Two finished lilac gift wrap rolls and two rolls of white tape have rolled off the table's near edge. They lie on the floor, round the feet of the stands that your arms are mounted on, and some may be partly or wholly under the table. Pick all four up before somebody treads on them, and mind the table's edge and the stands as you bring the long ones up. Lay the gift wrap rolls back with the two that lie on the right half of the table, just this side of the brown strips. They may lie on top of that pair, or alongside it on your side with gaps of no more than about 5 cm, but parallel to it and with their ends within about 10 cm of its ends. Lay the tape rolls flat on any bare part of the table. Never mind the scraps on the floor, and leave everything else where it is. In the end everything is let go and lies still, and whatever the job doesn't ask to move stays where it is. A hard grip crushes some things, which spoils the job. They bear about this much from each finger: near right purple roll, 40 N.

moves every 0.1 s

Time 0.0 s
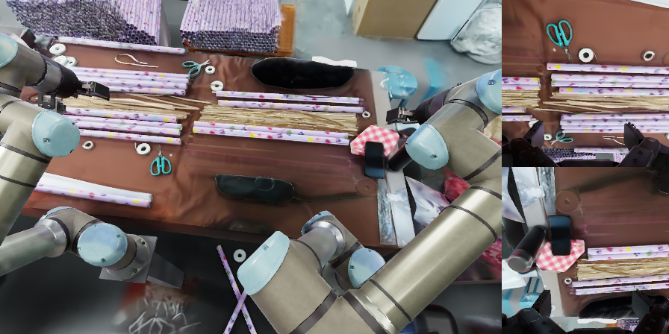C562 R611651368506588548401500512088 L388652388504588548400501508087

L505504494498500500500
L510507489497500500500
L521515476494500500500
L528520468492501500500
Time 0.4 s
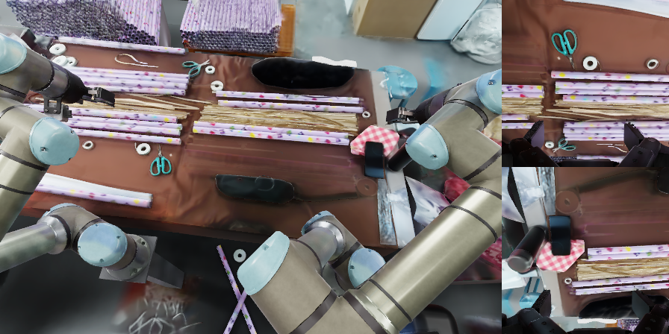C562 R611651368506588548401500512088 L393655383505590543400502508087

L538527457489502500500
L542530452488502500500
L545533447487502500500
L545533446487502501500
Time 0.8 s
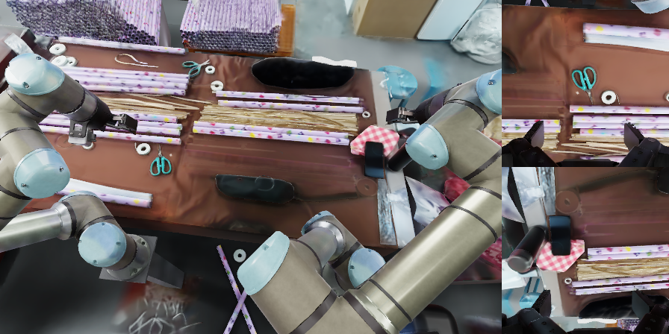C562 R611651368506588548401500512088 L407665368506595531401503510087

L544533445488502502500
L544532445488502502500
L543531444490502503500
L543531443490502503500
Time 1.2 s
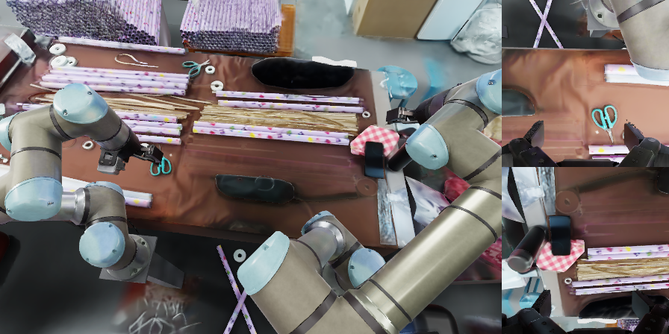C562 R611651368506588548401500512088 L424677348504599515401502512087

L542530441492502504500
L540530441493501505500
L538529440496501505500
L537529439497500505500
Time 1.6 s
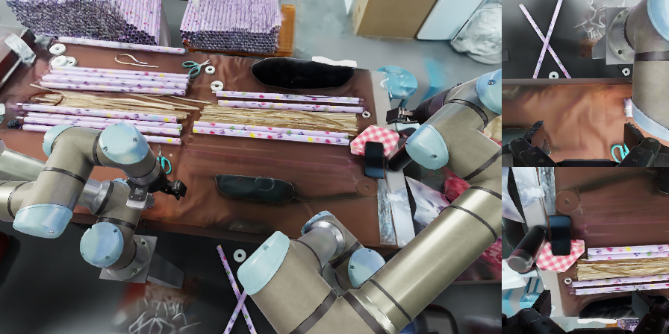C562 R611651368506588548401500512088 L441689323498600506401497514087

L536528438499500503500
L535528437500500503500
L533527436502500502500
L532527435503499502500
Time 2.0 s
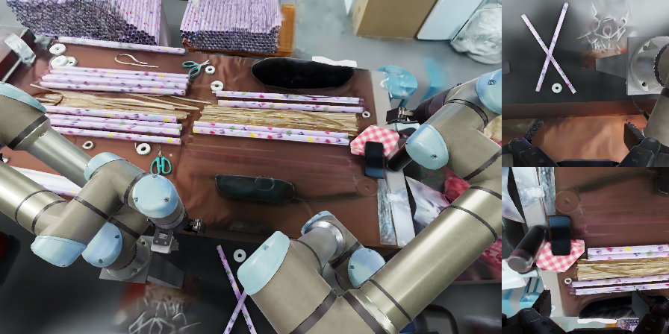C562 R611651368506588548401500512088 L453698303495600506401494514087

L530527434504499500500
L529528434505499499500
L527528434506499497500
L527528434506498497500
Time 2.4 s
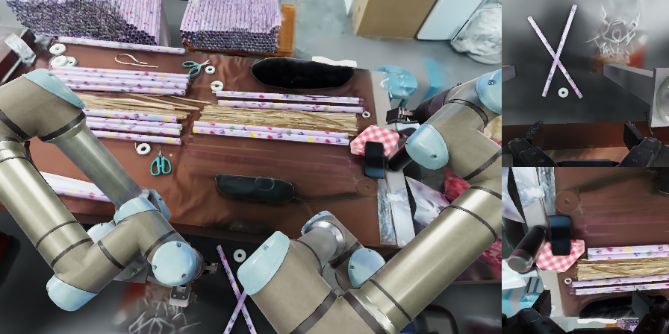C562 R611651368506588548401500512088 L465710276496599513401495512087

L524525439506498495500
L522523444505498495500
L515516459504499496500
L511512470503499497500
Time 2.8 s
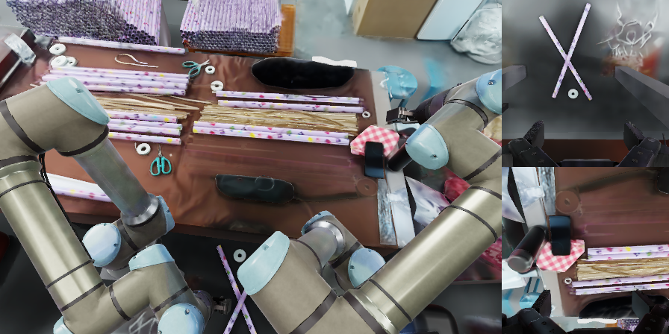C562 R611651368506588548401500512088 L472718258501598519400499510087

L505505486
L503502494
hold
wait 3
R502503497 L502507498500500501500
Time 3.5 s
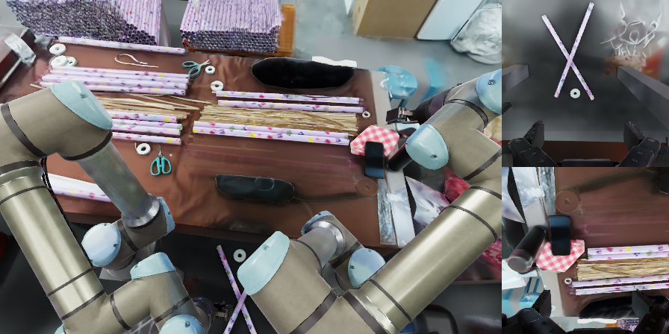C562 R611651368506588548401500512088 L473719255502598520400500509087

R504507494498500501500 L502515498500501502500
R507514488497500502500 L503533497501501504500
R508518484495501502500 L504545497502502505500
R512525477495501503500 L506561495504502506492
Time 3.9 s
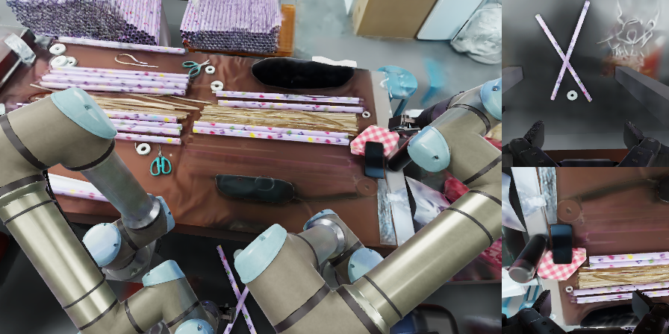C562 R614656363504590544401499512088 L475731254498598522401495511087

R514529473493501503500 L506569495504502506492
R517535468493501504500 L506575495503502506488
R517537465492501505500 L506575496502503506495
R518539463493501506500 L505574496502503506491
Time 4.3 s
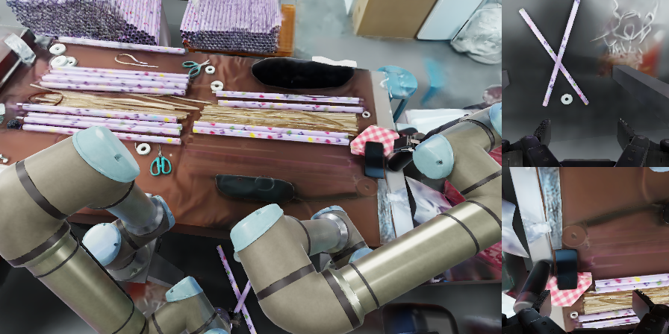C562 R620669352500594535401494514088 L478757252492596525402488514075

R518538463493501506500 L505575496502503506495
R518538463493501505500 L504575496502503505491
R518537463493500506500 L505576496501503505500
R517537462494500506500 L505575496501503504500
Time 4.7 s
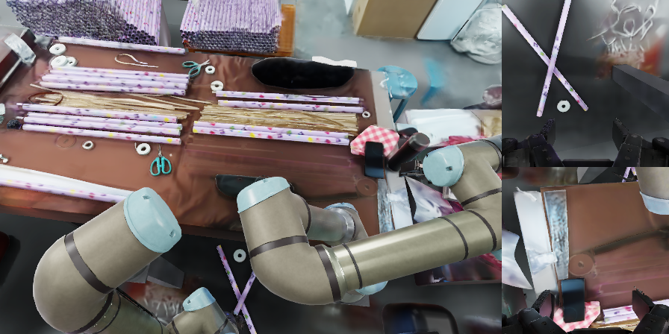C562 R626681340494596528402490516088 L479781250487595527403482517066

R517537462495500507500 L505575497500503504500
R516537461496501507500 L504575497499503503500
R516537461496500507500 L503576497498503503500
R515537460497500507500 L503576497498504502500
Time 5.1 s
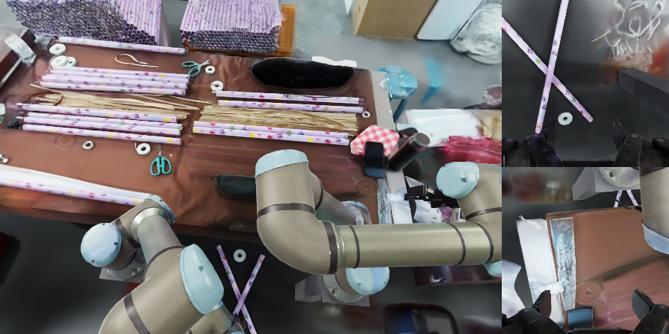C562 R633696324485596521403481517088 L482812249484595526405478522066

R515536460497500507500 L503575497498504502500
R515535460498501507500 L503575498497504501500
R514535460499501507500 L503575498497503501500
R513535459500501506500 L502576499496504500500
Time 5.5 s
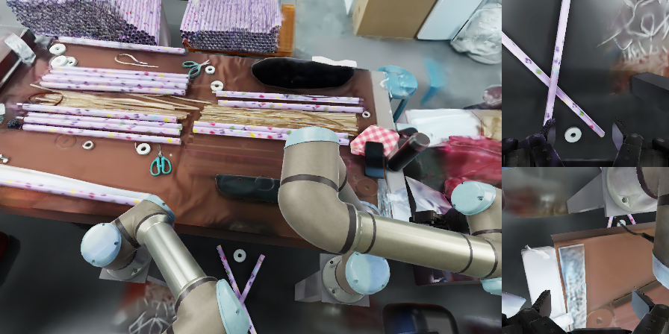C562 R639709309477595519405473518088 L484840247485596523406479527066

R511535458501501506500 L502576498496504500500
R509535458502501505500 L501576499495504499500
R507536458502501505500 L501575499495503499500
R503536458504503504500 L501576500495504498500
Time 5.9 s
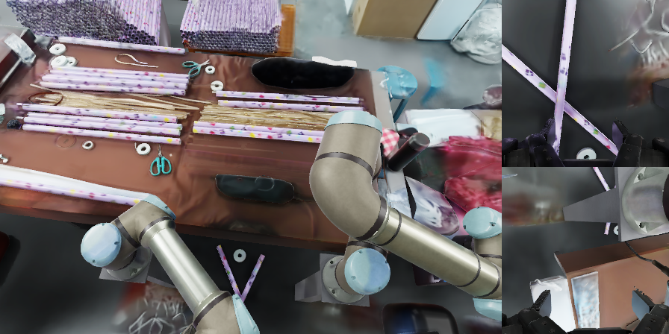C562 R642722294471593522408467519088 L485868246488598518407482533066

R499536458505504504500 L501576499495504498500
R494535458507506502500 L501576499494504497500
R491536458507506501500 L500575500493504497500
R488534461507508500500 L500575500493504496500
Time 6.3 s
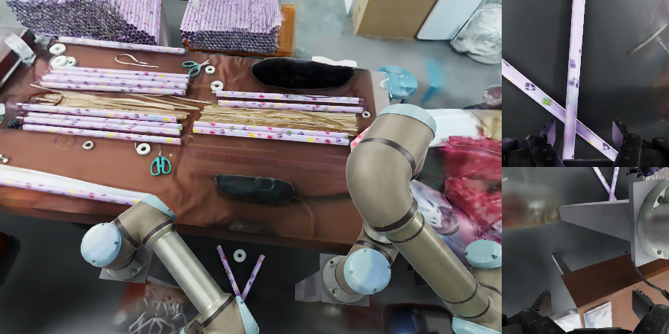C562 R641736278470590532410462523088 L486895246493599510409489539066

R486532465507508499500 L499574500493504496500
R485526472507508498500 L499566501493504496500
R486522477506508497500 L498559501494504496500
R490514485504506498500 L498543502496502497500
